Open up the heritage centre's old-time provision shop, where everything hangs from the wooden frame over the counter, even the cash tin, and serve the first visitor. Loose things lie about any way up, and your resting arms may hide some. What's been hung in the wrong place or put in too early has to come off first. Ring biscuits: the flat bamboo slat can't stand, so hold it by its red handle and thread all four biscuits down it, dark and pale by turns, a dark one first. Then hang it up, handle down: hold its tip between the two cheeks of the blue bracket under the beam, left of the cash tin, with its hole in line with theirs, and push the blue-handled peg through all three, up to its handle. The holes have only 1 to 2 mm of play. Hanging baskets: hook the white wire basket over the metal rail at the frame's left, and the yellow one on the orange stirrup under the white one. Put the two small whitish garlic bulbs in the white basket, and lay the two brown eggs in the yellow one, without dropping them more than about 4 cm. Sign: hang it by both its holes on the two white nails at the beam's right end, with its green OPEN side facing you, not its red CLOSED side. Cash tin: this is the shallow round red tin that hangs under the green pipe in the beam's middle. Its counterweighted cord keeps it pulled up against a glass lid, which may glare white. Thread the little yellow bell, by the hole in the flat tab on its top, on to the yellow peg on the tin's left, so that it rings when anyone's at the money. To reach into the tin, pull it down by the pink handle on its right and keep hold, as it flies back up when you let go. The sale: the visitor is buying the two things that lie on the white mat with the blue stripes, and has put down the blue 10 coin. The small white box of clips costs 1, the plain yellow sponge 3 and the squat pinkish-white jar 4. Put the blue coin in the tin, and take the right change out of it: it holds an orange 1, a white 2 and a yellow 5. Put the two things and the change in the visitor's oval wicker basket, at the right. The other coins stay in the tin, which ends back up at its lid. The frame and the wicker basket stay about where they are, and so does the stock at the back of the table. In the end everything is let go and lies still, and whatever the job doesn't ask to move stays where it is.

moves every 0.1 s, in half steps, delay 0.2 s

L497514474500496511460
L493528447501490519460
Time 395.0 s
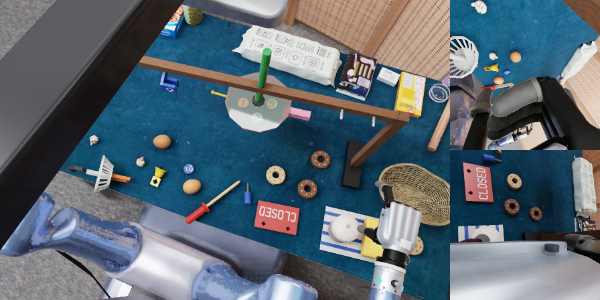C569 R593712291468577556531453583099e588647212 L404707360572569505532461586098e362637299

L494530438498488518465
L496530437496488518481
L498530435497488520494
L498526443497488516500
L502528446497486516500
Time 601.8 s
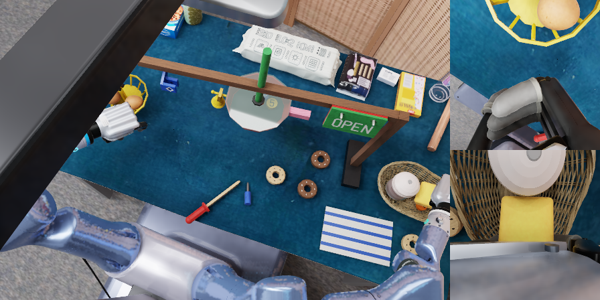C569 R658749304514599506545488589057e590667240 L439734350510599495590493543042e387641331

R494512502
R496506501500498500518
R498502501500498500518
R497504499498500501512
R499504498
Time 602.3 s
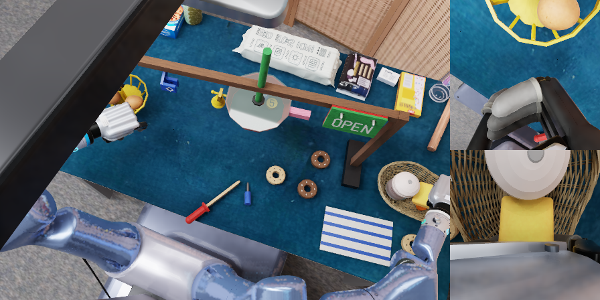C569 R658752305514599506545488589058e590670240 L439734350510599495590493543042e387641331

hold
hold
hold
hold
hold
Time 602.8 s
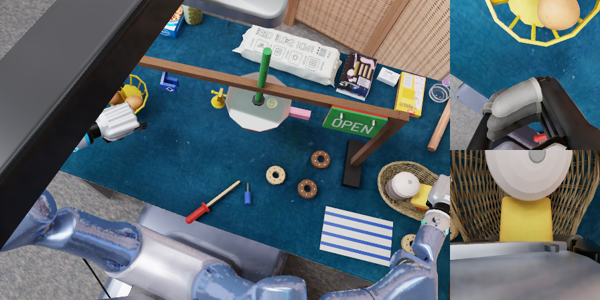C569 R658752305514599506545489589061e590669240 L439734350510599495590493543042e387641331

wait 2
R502470499 L509498495491498499500
R504440499 L517496489482496498500
R486430503502494499500 L520496486480496499500
R459444504501490502500 L520498484480496499500
R467472502499492503500 L511498490489498500500
R465486502501492502476 L508498493492498501500
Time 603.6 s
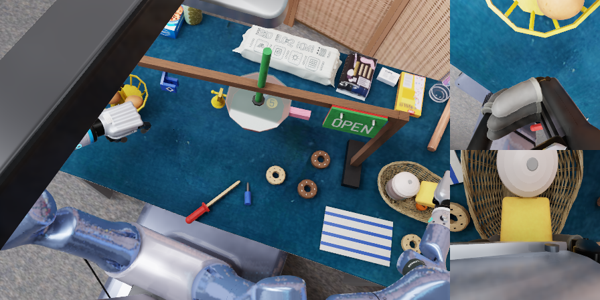C569 R655742305513599506542489590062e592659238 L442734347512598484588497547042e390638332

R442492504499488504476 L510500492489496500500
R427494505498484505491 L514498491487498498500
R452494503499490503492 L511498494491498499500
R452498503499490504492 L508498497494498500500
R440498505498486505492 L512498491489498500500
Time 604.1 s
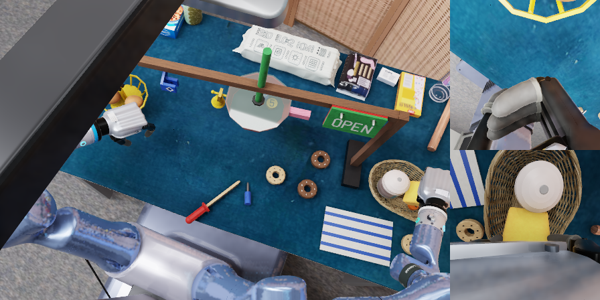C569 R643739306510599506533491594056e592651236 L445733345514596474587501549042e392634332

R428498507498482505490 L514496493489498500500
R449498506499488503490 L511498494491498499500
R446504505499488504490 L509498495491498499500
R430510502496486508490 L511498494489498500500
R418510504496482508490 L514498491489498500500
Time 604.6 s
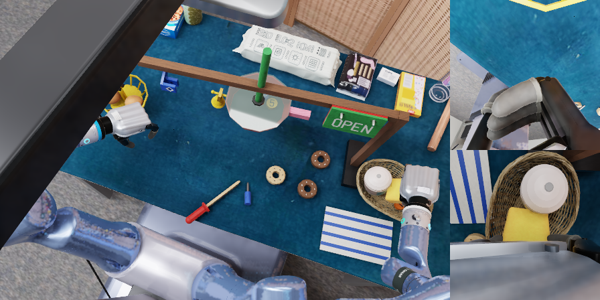C569 R629737308506600506522492597056e592646235 L448733343515593466586505551042e395631332

R446504505498488505500 L511498494493498498500
R453502506499488504500 L511498494491498499500
R441506507499486504500 L511498494489496500500
R500500500500500500500 L500500500500500500500
R500500500500500500500 L500500500500500500500
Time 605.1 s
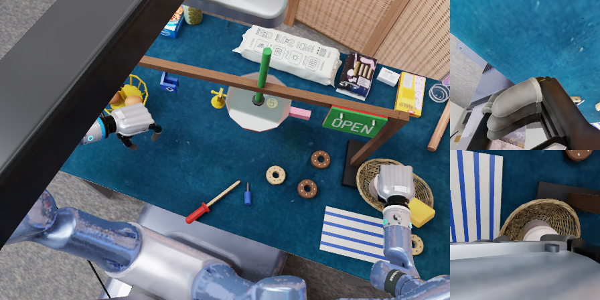C569 R612740309500600504510496599040e592645235 L450733342517589458585509553042e397629333

R493500498
R484502502
hold
hold
hold
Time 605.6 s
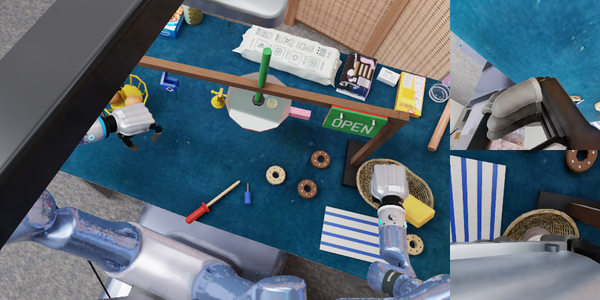C569 R610740309499600504509496600040e592644235 L450733342517589457584509553042e397629333

hold
R527480488500516500540
R556460478498532501540
R570462475498540501523
R565478474498538501509
R535492485499522503505
R538498486501522502500
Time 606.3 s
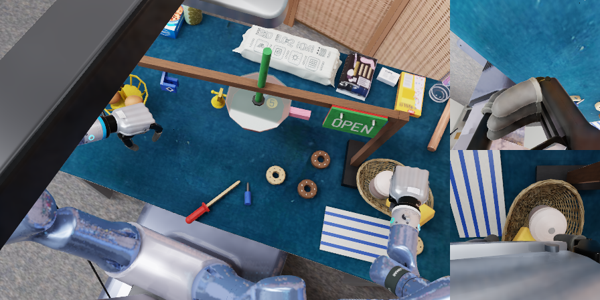C569 R620734306501600503526497596074e591639235 L450733342517589457584509553043e397629333

R553502481498532501500
R539500484500524500500
R532500488501520502500
R537504484499522503500
R539502486498524501500
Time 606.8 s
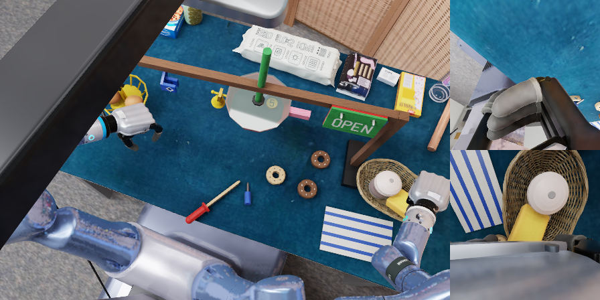C569 R632733301501600502548498588076e591638237 L450733342517589457584509553043e397629333

R520504491500514500500
R516504492500510500500
R520504491498512501500
R521502492498512501500
R515502495501510502500
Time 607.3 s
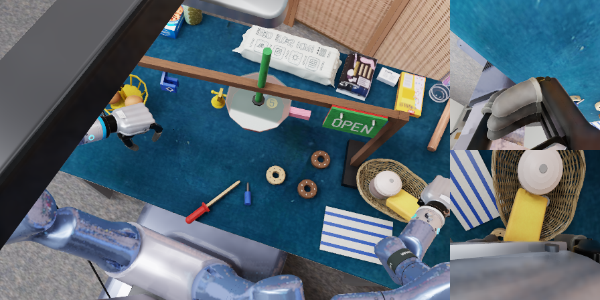C569 R640734297500600501562499578076e591638240 L450733342517589457584509553043e397629333

R512504493500508500500
R511504494500508500500
R511502494500508500500
R514500493498508501500
R509502497
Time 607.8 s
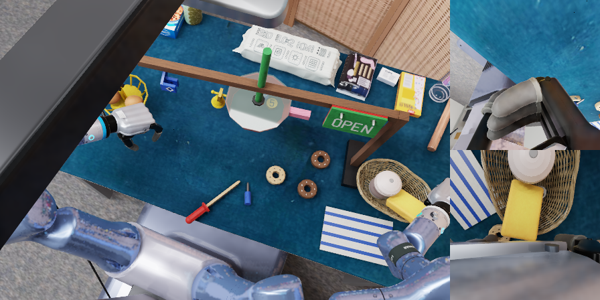C569 R644734296500600501569499573076e590639241 L450733342517589457584509553043e397629333

hold
hold
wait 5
R497506497500510506500
R495514493499522515500
R493518492498528518500
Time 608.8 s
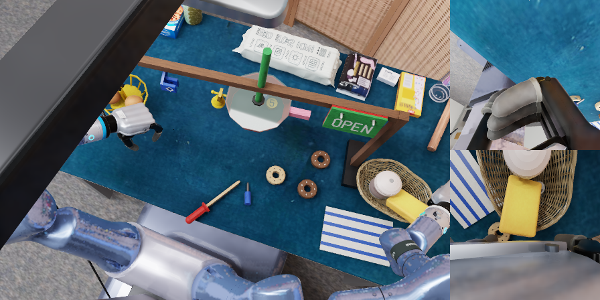C569 R645735295499600500572501570076e590639243 L450733342517589457584509553043e397629333

R493516492500528517500
R492524495501522515500
R494528496500518511500
R495518498498510507500
R496514501
